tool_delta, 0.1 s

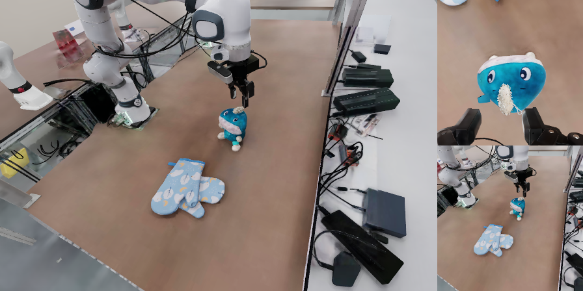R 32 496 664, 1 100 1, -57 0 82, 50. Camera 730, -8 75 65, 99 11 0

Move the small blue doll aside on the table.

R505501513500501500501
